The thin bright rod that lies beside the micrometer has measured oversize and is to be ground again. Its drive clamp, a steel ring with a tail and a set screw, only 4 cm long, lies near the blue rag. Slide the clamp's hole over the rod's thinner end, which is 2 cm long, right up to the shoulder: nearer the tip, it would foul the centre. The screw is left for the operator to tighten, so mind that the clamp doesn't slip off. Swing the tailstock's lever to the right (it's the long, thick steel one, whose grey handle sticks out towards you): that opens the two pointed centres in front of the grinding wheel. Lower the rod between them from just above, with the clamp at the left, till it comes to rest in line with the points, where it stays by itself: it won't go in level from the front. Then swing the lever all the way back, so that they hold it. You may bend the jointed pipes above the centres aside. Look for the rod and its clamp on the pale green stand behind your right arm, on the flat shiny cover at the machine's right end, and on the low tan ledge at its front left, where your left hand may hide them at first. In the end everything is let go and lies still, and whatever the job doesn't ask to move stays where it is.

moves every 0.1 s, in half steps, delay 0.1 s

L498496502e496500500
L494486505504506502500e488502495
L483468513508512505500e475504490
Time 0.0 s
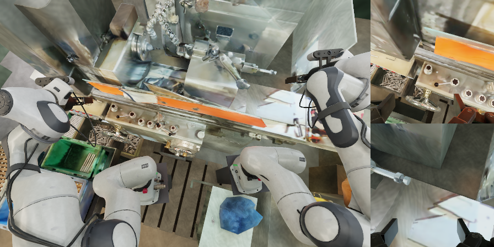C571 R628673358493589544599502512088e593613215 L376674332497589546600499509088e445612201

L470446521513520509500e455508484
L457426528519528514500e432512478
L443412533523534518500e412516474
L429406534524538520500e394520475
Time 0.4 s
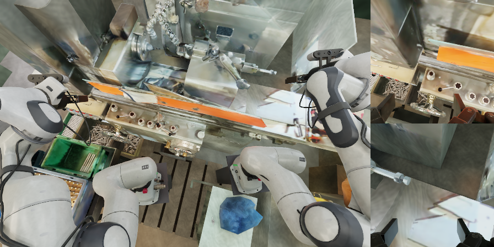C571 R628673358493589544599502512088e593613215 L372668335498585552600503500088e441613200

L413406535526542524500e379526477
L397412535526544526500e367532482
L380428536526546528500e354538491
L366450537524546528500e345544503
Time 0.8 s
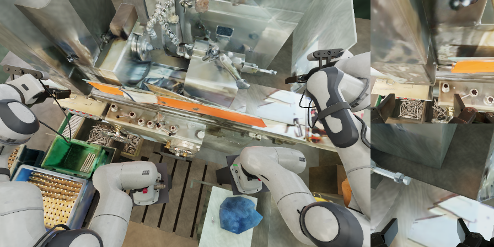C571 R628673358493589544599502512088e593613215 L358656340499579562597515482088e425615198

L352478539519544530500e338552514
L342512544515544531500e335558530
L335548552511544533500e333564546
L334586558505544533500e338568562
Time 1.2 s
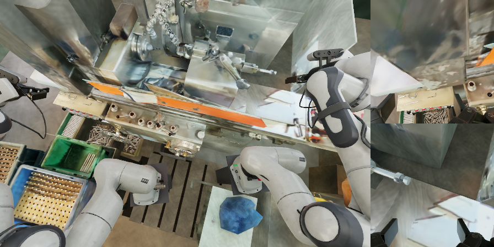C571 R628673358493589544599502512088e593613215 L334655344501574567588532464088e404620202

L336622564497544534500e343572579
L344656567491546535500e352576591
L354680566485548539500e362578604
L364700562478548540500e378580614
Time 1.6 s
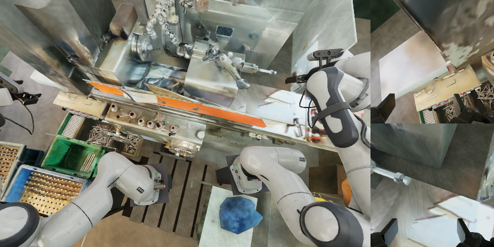C571 R628673358493589544599502512088e593613215 L309676351501577563571544445088e383627214

L377710556472550542500e393580621
L386712546466552543500e409578627
L394704537464554543500e425574628
L401688528460556543500e441570627
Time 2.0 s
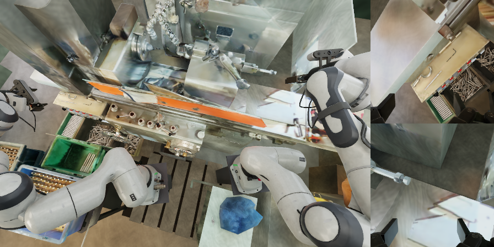C571 R628673358493589544599502512088e593613215 L290714357497589546541543420088e368636234

L408666518460554545500e455564621
L413642512460554543500e466558613
L417618507460552541500e477552604
L423594503463548537500e486546595
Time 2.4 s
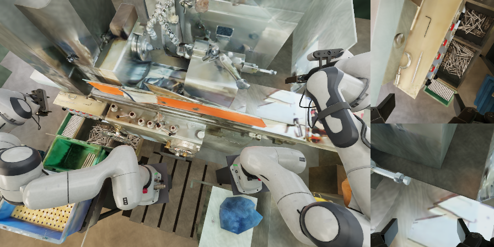C571 R628673358493589544599502512088e593613215 L280736357490595530513531406088e362643249

L429570504467542535500e491542582
L437550507471536530500e494536568
L447534507478530524500e495532552
L459522506484522517500e497526536
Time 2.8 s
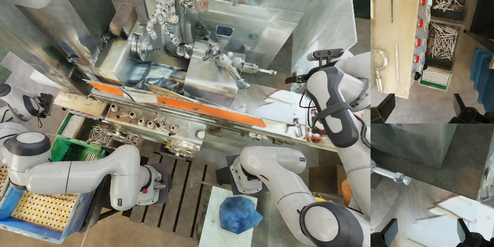C571 R628673358493589544599502512088e593613215 L271748357478597515487512402088e361647261

L469512505491514511500e496520520
L478508504497508508500
L484504505500504504500
L486504505
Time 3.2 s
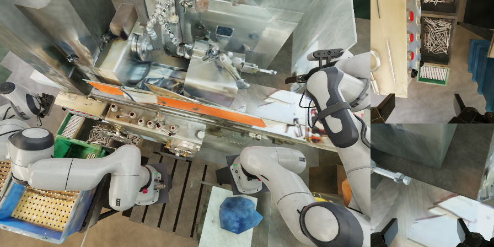C571 R628673358493589544599502512088e593613215 L269749357476596512483508402088e361648264

L488504505
L490506505
L495504508
L499502510
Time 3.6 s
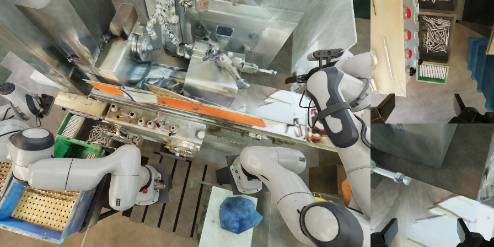C571 R628673358493589544599502512088e593613215 L268750356475596512482508402088e361649264

L501498508
L501496506
hold
hold
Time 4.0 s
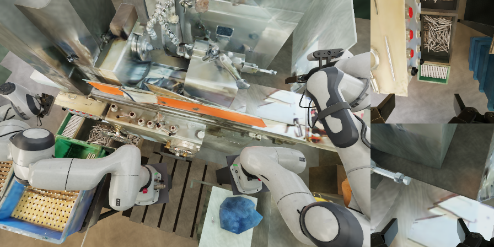C571 R628673358493589544599502512088e593613215 L267750358475596513481509402088e361650264

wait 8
R489492493 L502504502
R479482488498500500500 L503508508
R456466476496500500492 L504514520498500500486
R439448465494500499492 L505522531498500500486
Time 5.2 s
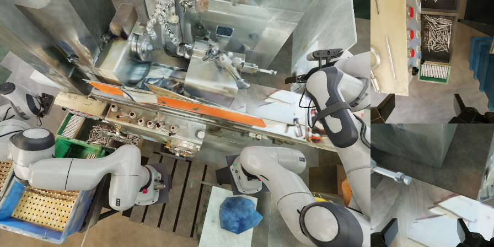C571 R627673358493590544599502513088e593613215 L268750358475596513481509402088e361650265

R429434458496502500492 L503526536498500500486
R426424453498502502493 L501530540498498498487
R424422451498502502493 L497530540500498498488
R422424449498502502494 L494530542500498500488
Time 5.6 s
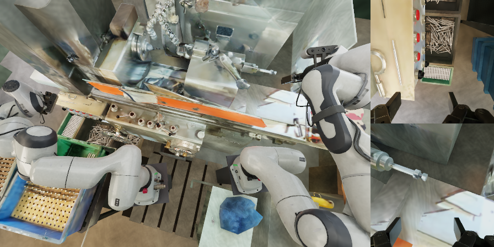C571 R618667354494592539599500513076e591616211 L270752363476596514480509402068e361653268

R439440461 L493524530
R439442461498504504493 L493524530498496500490
R435442460498502504493 L493522532498496500490
R426434455496502504493 L495522536498496500490
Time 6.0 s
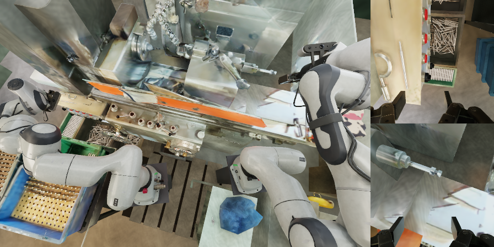C571 R610660348496593537599500513069e589620207 L270756368477596514479509403057e360657272

R437442464 L493518530
R433440462498502504494 L495518530500496500494
R429440460498502504494 L495518532500496500494
R422434455495502506494 L497518534498496500494
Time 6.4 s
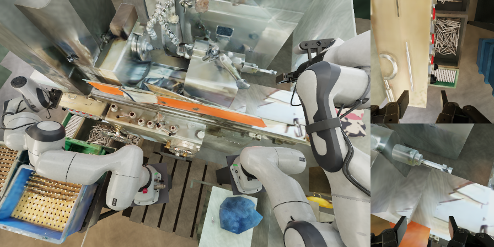C571 R602653344496594535599499512063e587621206 L271758373477596514480509403049e361661276

R435444464 L498514528
R433442462498500504493 L497512530
R429444458496500504493 L499510532
R420438453496500504494 L499510534
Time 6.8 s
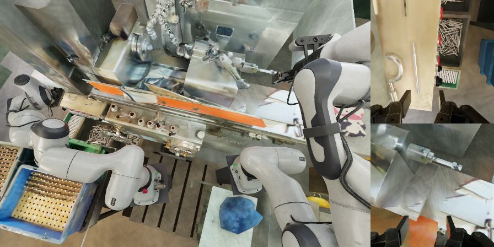C571 R593646339496595532599500512056e586622205 L272760377477596514480509402046e362664279

R435448462 L498508528
R431452458498502504496 L500508528
R426458453496502504500 L500508528
R418460449494502503500 L499508530
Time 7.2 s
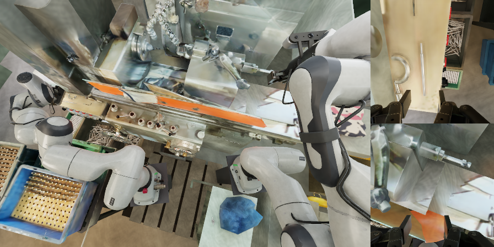C571 R584640335497595530599500512051e586622205 L272761381477596513480509402046e363667283

R411464444494500503500 L500506528
R407470442496500502500 L500506524
R411478442496502504500 L498504520
R411490440496502504500 L497502512
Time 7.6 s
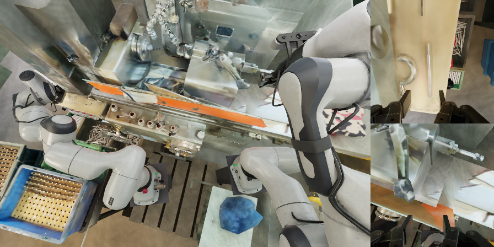C571 R573636328497597526599500512049e585622205 L273762384477596513480509402046e364670286

R411498438494502503500 L495500508
R411504436494502501500 L495498506
R411510436 L498498504
R411514436496502502500 L499498506
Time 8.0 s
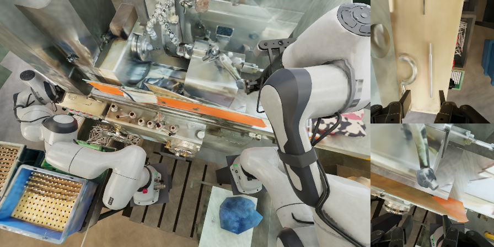C571 R560637321498598522599500512049e584624203 L273763385477596513481509402046e364671287

R413518436496502504500 L499498506
R436514448 L501498506
R438516448496502504500 L502500504
R434518448
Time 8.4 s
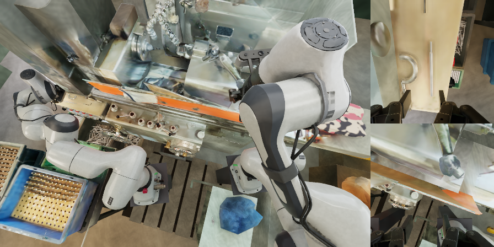C571 R549640315498598519599499512049e583626202 L272762386476596512481508402046e365671288

R423524441494502503500
R438518450
R436518448
R432518446496502502500
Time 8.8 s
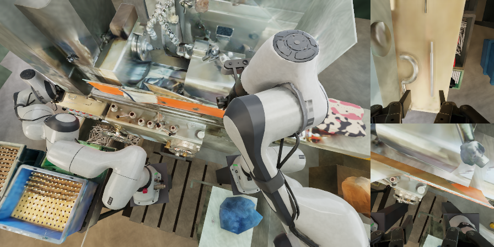C571 R539643309499599516599499512049e583627201 L272763386476596512481508402046e365672288

R423520439
R440514449
R438514448498502502500
R434514446496502504500
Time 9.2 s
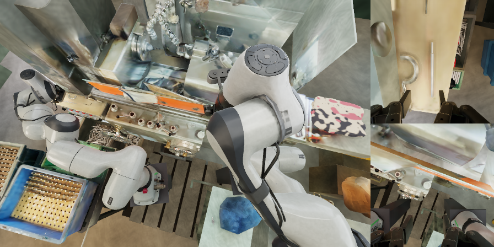C571 R529647303499599514599499512049e582628200 L273763386477596513482508402046e365672288

R425518441494504503500
R442512451496504504500
R438512450496502502500
R434514448494502501500
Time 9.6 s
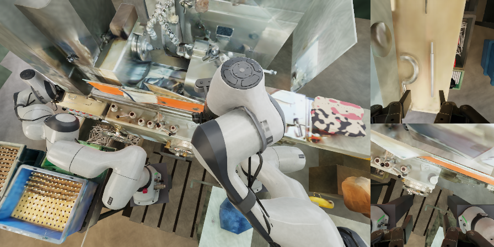C571 R519651297500599512599499512049e581629199 L273763386477596513481508402046e365672288

R423516441492502503500
R438512452494502501500
R436514452494502501500
R432516450492502501500
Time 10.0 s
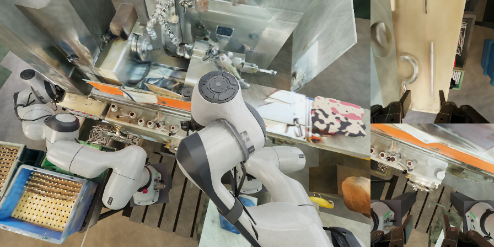C571 R510654291500599510599499512049e580630199 L273763386477596513481508402046e365672288

R424520445490502503500
R425530441490502501500
R427536439490502501500
R436536446490502501500
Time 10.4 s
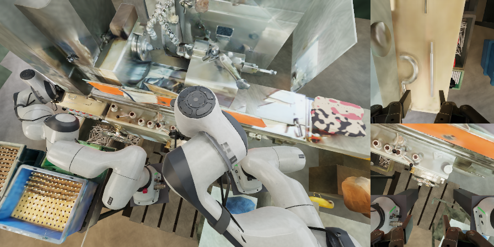C571 R500660283500600507599499512049e578631198 L272763386477596513481508402046e365672288

R448544447492502503500
R457552446492502503500
R464552451494502505500
R478564450495504506500
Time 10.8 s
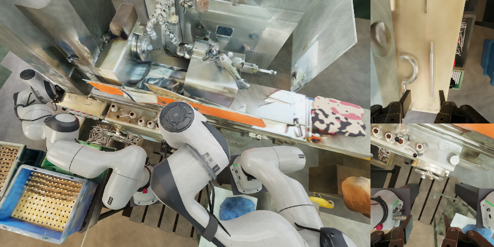C571 R494667276502600504599498512049e577632198 L272763386477596513481508402046e365672288

R492574451497504506500
R500580452499504506500
R510586455501504506500
R514588457505504508500
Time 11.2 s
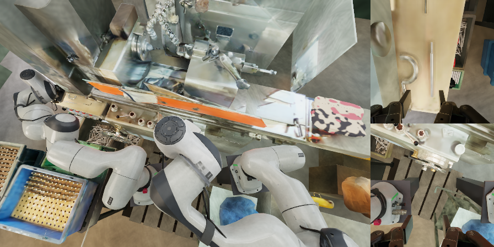C571 R492679267503600499599497513049e581634196 L272763386477596513481508402046e365672288

R518590459507504509500
R516566473507506509500
R516566475507506509500
R514568473507506509500
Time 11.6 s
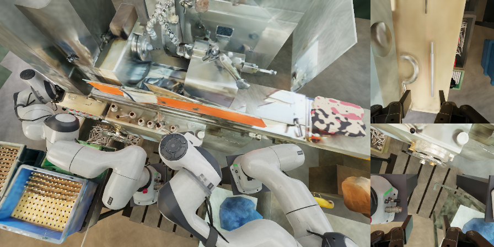C571 R494690261504600499599496513049e587640192 L273763386477596513481508402046e365671288

R515578469505506508500
R512562477507504509500
R514564477507504509500
R512568475507504511500
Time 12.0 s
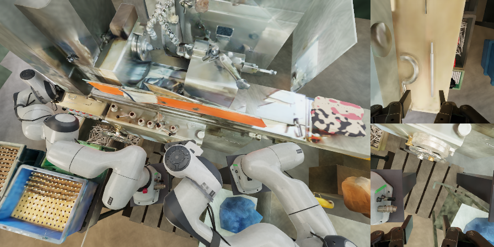C571 R496700256504600499599496513049e592644190 L273762386477596513481508402046e365671288

R515578469505504510500
R512560479505506510500
R514562479507506509500
R512564477505506510500
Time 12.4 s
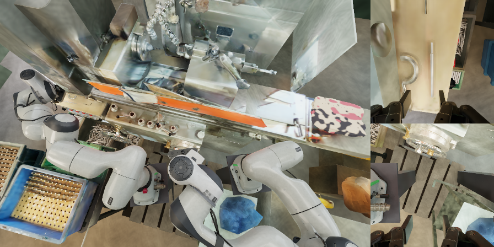C571 R498710250504600499599496513049e597649189 L273762386477596513481508402046e365671288

R513574471505504510500e564546498
R512558481505504508500e556536499
R514560479505504508500
R512562473503504508500
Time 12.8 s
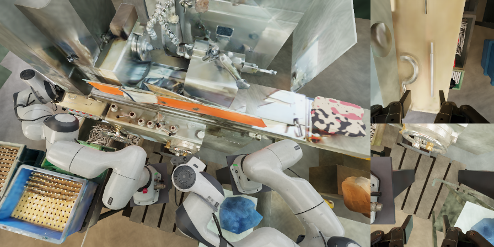C571 R500721245504600499599496512049e603652189 L273762386477596513481508402046e365671288

R511572469503504508500
R510556481505504508500
R512558481505504508500e550532506
R510560479503504510500e552530506
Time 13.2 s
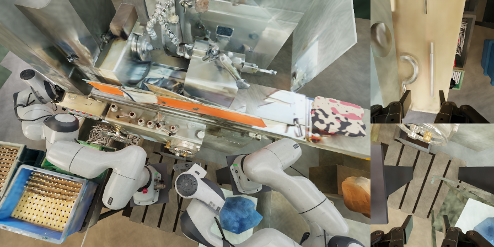C571 R502731239504600499599496512049e608655189 L273762386477596513481508402046e365671288

R513570471503504510500
R512554479503504508500
R516552475503504508500
R517552467501504508500
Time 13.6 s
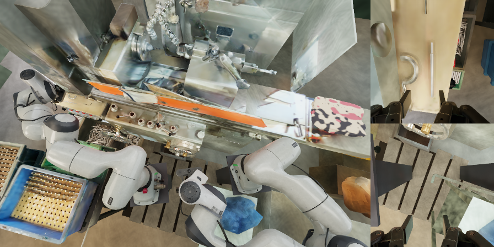C571 R504741234503600500599497512049e613657190 L273762386477596513481508402046e365671288

R519558462499504508500e551524514
R528560454501504508500e561522519
R535556449501504506500
R537550447501504506500
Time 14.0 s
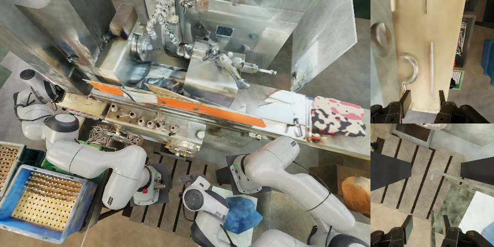C571 R507751227503600500599497512049e619660191 L273762386477596513481508402046e365671288

R541540441499504506500
R544534438499504508500
R546530436497504508500
R550524434497502506500
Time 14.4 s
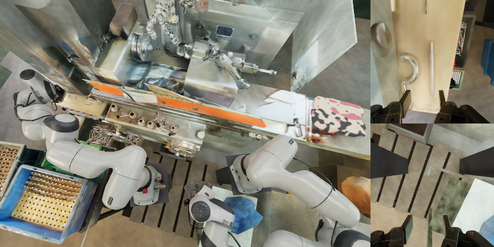C571 R514759216502600501599498512049e629662196 L273762386477596513481508402046e365671288

R554520432497502506500
R554518430497504506500
R539510447497504506500
R539510445498504504500e543484540
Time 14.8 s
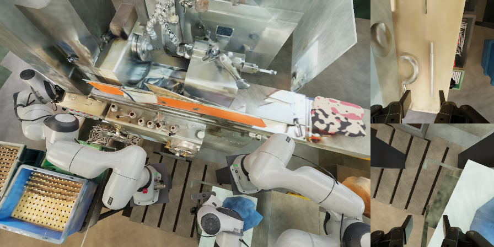C571 R523763206501600502599498512049e638663202 L273762386477596513481508402046e365671288

R540512437496504504500e537482537
R547516426494504503500
R540514437494504501500
R539512441496504502500
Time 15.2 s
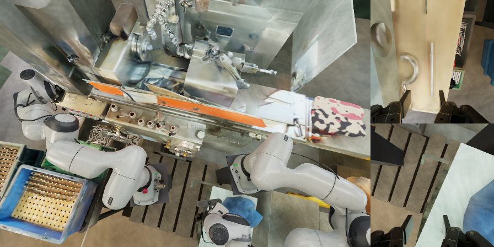C571 R528765199501600502599499512049e643663207 L273762386477596513481508402046e365671288

R535510447496504502500
R533508447494504501500
R530508450494504501500
R526506458494504501500
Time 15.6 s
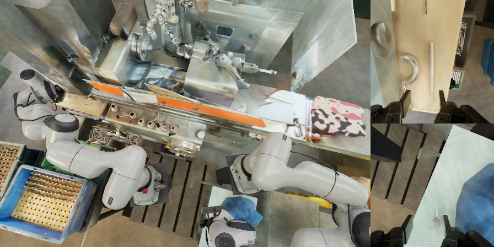C571 R533767192501600502599499512049e646663210 L273762386477596513481508402046e365671288

R521504466496504502500
R519502470496504502500
R516500473494504501500
R514500475494502501500
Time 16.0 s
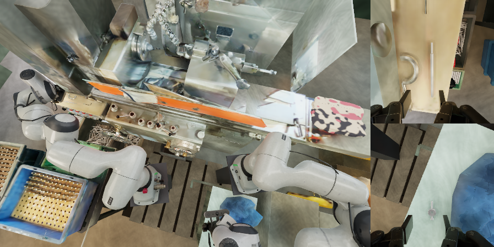C571 R536768188500600502599499512049e648663212 L273762386477596513481508402046e365671288

R514500475494502501500
R516500475496504502500
R514500479496504502500
R510498483496504502500
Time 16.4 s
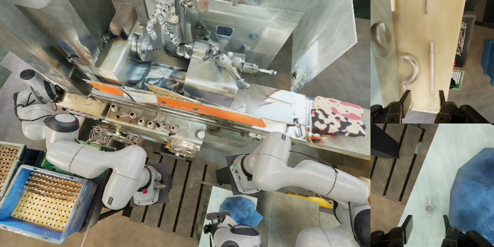C571 R538769186500600502599499512049e649663212 L273762386477596513481508402046e365671288

R507498489496504502500
R505496492496504502500
R505496492496504502500e499480506
R505496492496504502500e499480506
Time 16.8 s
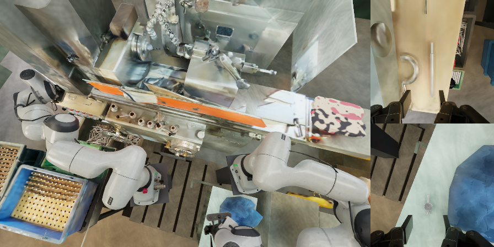C571 R538769185500600502599500512049e649663213 L273762386477596513481508402046e365671288

R507496493
R506498495
R504498498
hold
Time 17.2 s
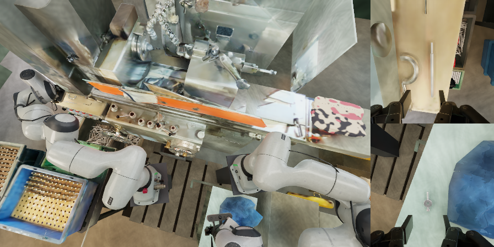C571 R539769184500600501599500511049e649661213 L273762386477596513481508402046e365671288

R497498506
R497498506
R497498506
R498498504
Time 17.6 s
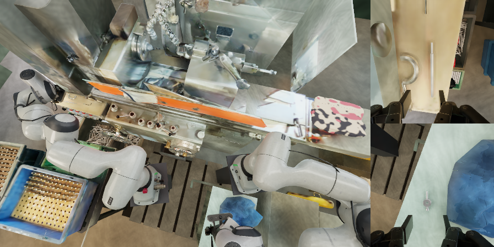C571 R539769184500600501599500510049e649660213 L273762386477596513481508402046e365671288

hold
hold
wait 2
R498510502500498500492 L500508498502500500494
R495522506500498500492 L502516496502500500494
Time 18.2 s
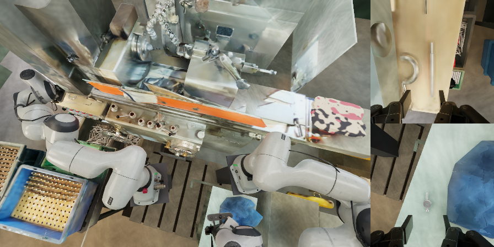C571 R539769184500600500600500510048e649660213 L273762386477596513481508402046e365671288

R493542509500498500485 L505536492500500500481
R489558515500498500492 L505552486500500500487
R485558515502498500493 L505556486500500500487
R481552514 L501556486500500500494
